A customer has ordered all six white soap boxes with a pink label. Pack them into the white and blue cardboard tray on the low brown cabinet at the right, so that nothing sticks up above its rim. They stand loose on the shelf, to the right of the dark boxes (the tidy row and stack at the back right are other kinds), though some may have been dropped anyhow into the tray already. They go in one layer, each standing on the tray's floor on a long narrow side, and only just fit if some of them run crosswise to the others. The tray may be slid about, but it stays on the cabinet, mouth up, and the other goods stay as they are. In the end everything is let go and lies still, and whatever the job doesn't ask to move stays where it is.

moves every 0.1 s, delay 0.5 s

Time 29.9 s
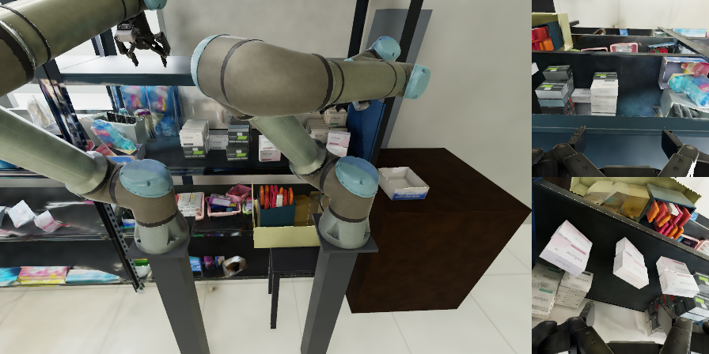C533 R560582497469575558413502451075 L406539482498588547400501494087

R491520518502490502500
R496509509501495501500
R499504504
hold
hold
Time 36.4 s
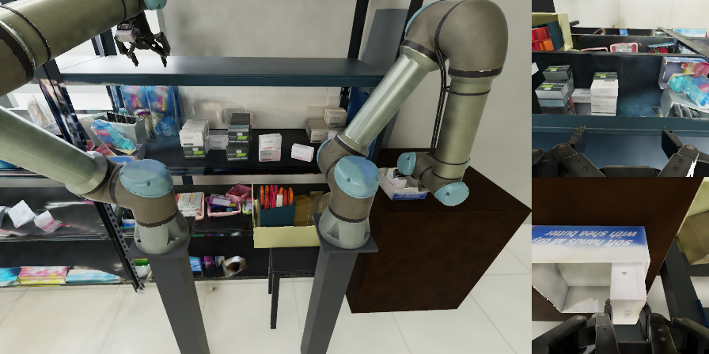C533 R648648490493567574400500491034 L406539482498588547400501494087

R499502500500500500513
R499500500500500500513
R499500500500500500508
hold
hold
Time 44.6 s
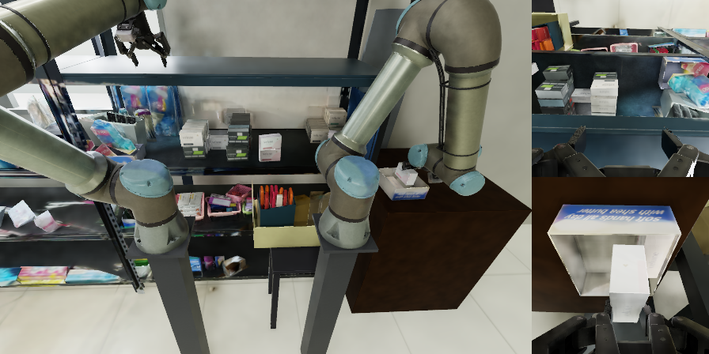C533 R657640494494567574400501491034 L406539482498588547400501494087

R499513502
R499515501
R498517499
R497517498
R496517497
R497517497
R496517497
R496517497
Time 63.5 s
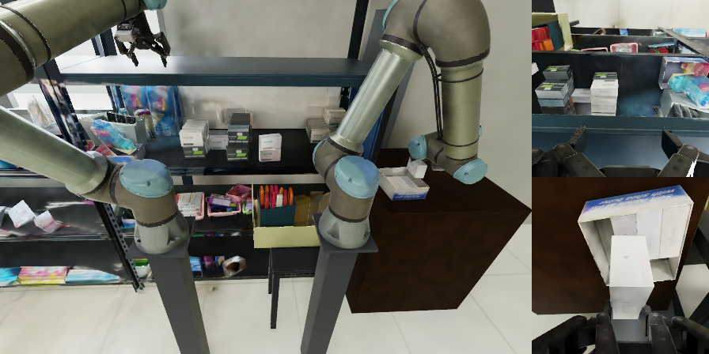C533 R667631497504570571400501505034 L406539482498588547400501494087

hold
hold
hold
R500505500
R500509500501499501490
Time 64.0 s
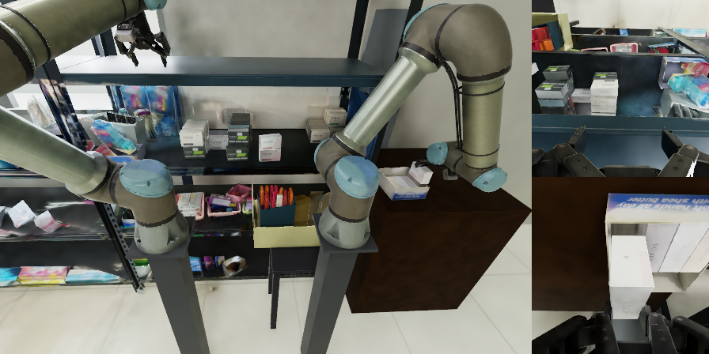C533 R674639499492566574400500490034 L406539482498588547400501494087

R500513500
R500514500
R500516499
R500516498
R500516497
R500516497
R499516497
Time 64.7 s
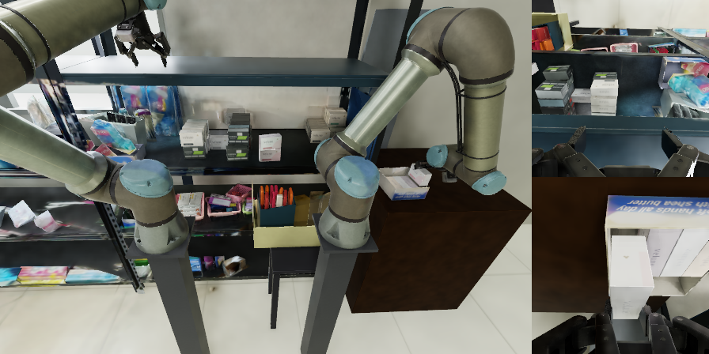C533 R674642499491566575401499489034 L406539482498588547400501494087

R499516497
R499512498
R499508499
R500503499500500500514
R500501500500500500513
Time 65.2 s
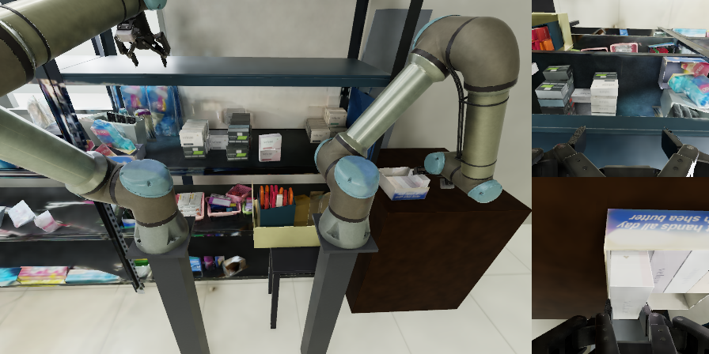C533 R674649498491566575401499489034 L406539482498588547400501494087

R500500500500500500513
R500500500500500500508
hold
hold
R499490500
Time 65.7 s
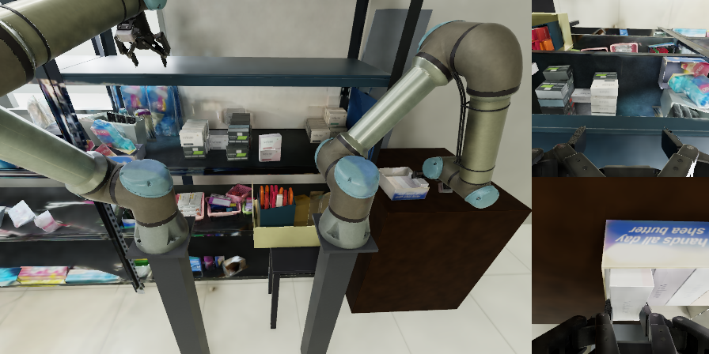C533 R674653498491566575401499489036 L406539482498588547400501494087

R499480500
R487473497500498500500
R475475494501495500500
R454477489502491500507
R442478487502489500507
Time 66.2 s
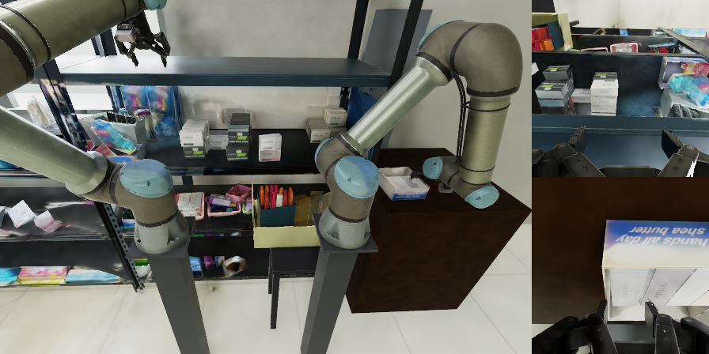C533 R674653498491566575401499489047 L406539482498588547400501494087

R431480484502487500514
R430481484503487499508
R428482483503486500514
R428483484503487500507
R427484486502486500514
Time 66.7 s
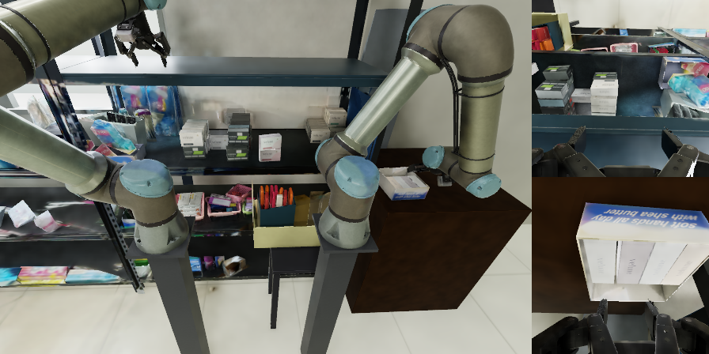C533 R663643495485565575402499482050 L406539482498588547400501494087

R426485488502486500507
R426484493502484501507
R425484497502484501500
R426484505502483501500
R425485509502483501500
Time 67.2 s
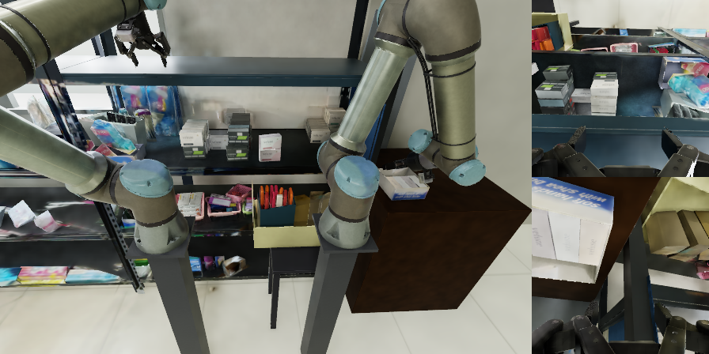C533 R634635489471562573407500463068 L406539482498588547400501494087

R427485516502482502500
R427485519502482502500
R428485523501482502500
R430484524501482502500
R431484525501482502500
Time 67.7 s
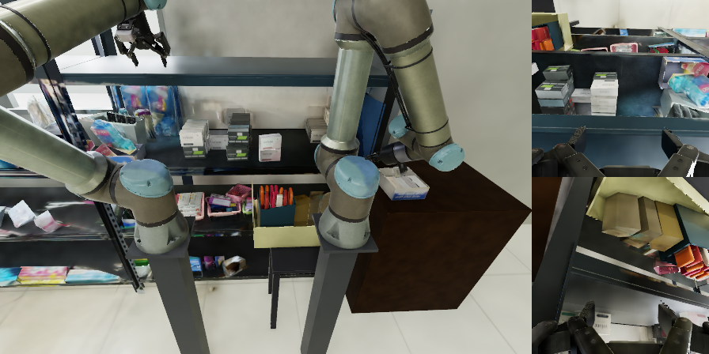C533 R597627486451558565420500440075 L406539482498588547400501494087

R431484525501482502500
R430485524501482503500
R430485524500481503500
R430486524500481503500
R431486524500481502500
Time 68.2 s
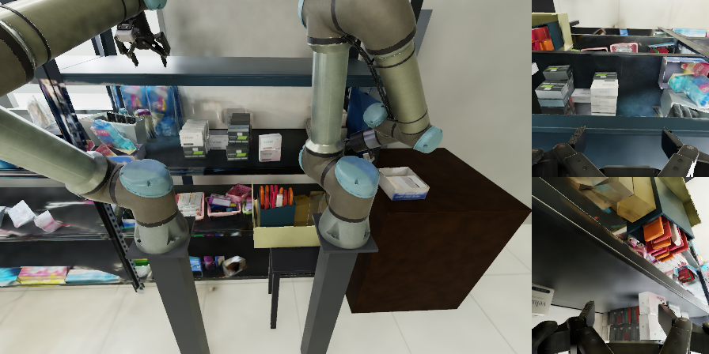C533 R567621494435556551438500421075 L406539482498588547400501494087

R436488521500483502500
R441489519500485502500
R456493513500489502500
R467495509500491501500
R485498504500496500500
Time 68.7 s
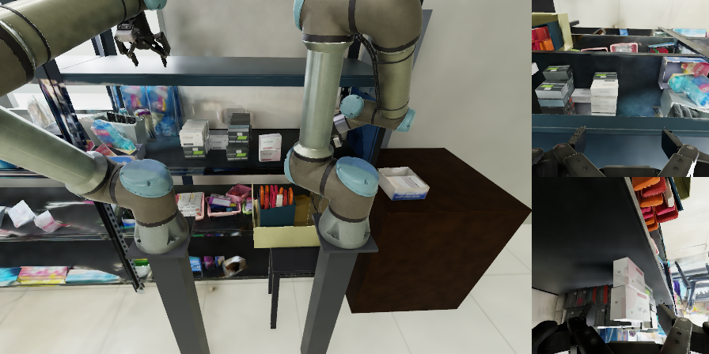C533 R532613507419552528467498406075 L406539482498588547400501494087

R493499501
hold
hold
hold
hold
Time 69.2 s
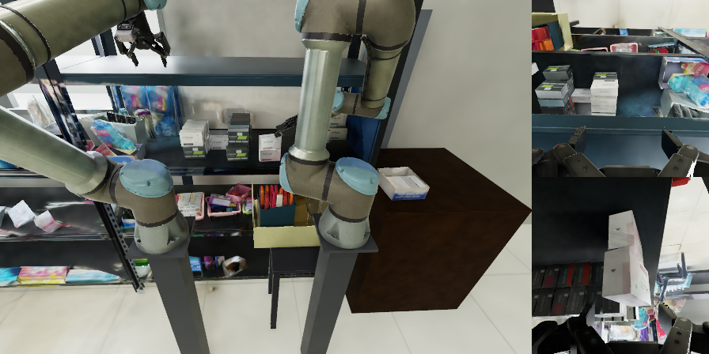C533 R510609513414549511486498401075 L406539482498588547400501494087

R494505498
R489510497
R486512496
R487511497
R492507498500499500460
R496504499500499500460
R500500499500500500460
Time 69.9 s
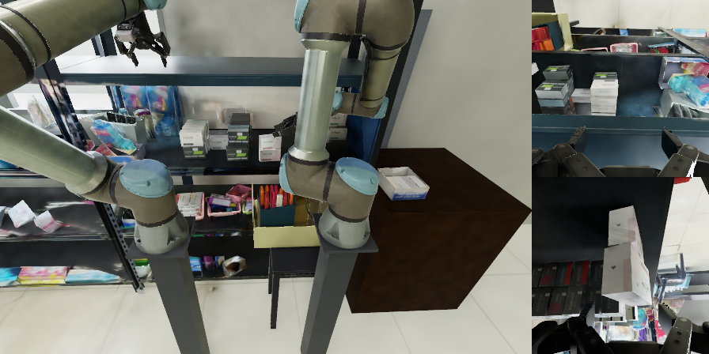C533 R508610513414550511486498401075 L406539482498588547400501494087

R500500500500500500460
R500500499500500500460
R500499500500500500465
R500499500500500500466
R500499500500500500466
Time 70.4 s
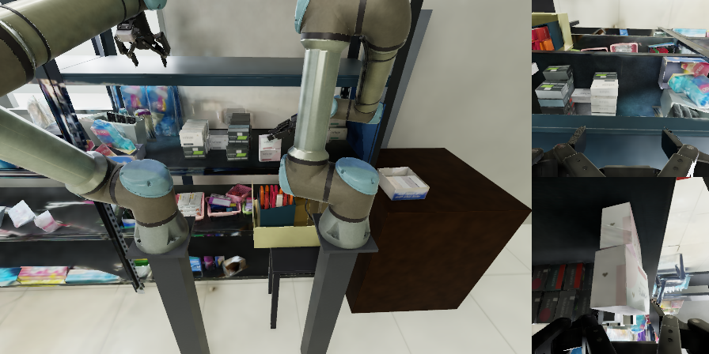C533 R505613512414550511487498401049 L406539482498588547400501494087

hold
hold
hold
R501495500
R501490500
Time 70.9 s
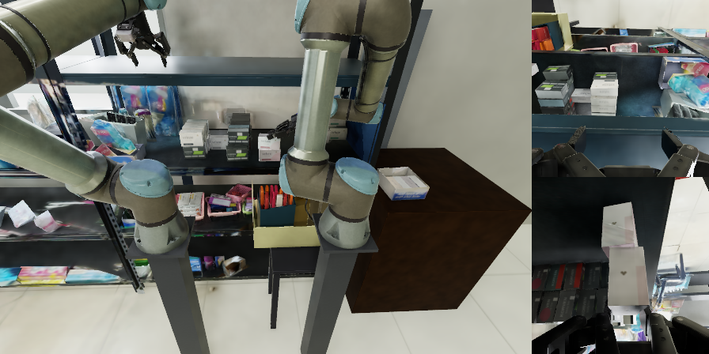C533 R504613512414550511487498401034 L406539482498588547400501494087

R505488498500501500490
R508491496
R521496489501504501490
R531500483502505501490
R550504476503506501490
R560506472503504501490
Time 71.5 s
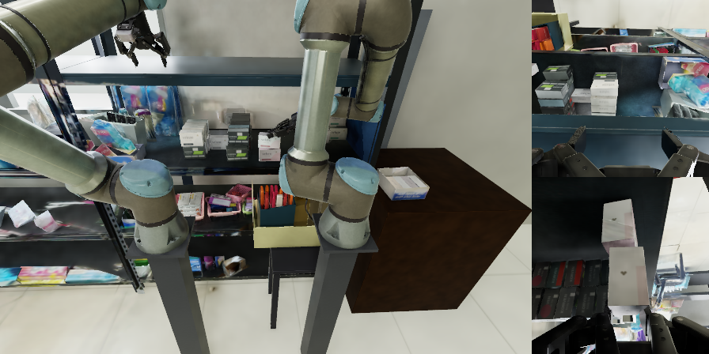C533 R505611512414550511487498401034 L406539482498588547400501494087

R569507469502503500490
R569506469
R570508470
R571508471501500500490
R571511471
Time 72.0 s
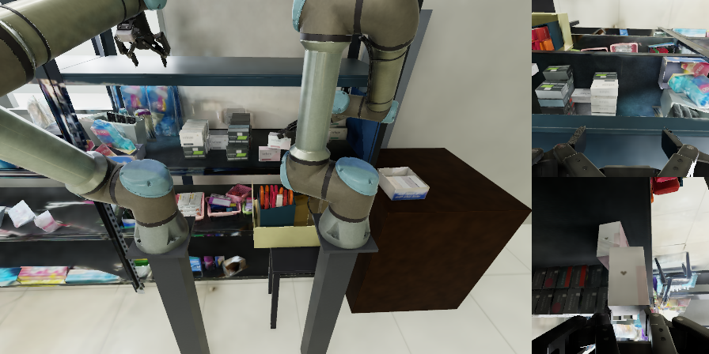C533 R519610505414548517481501402034 L406539482498588547400501494087

R571511471501501500490
R572512473501500499490
R572511474
R573511479500497499490
R574511482500496500490
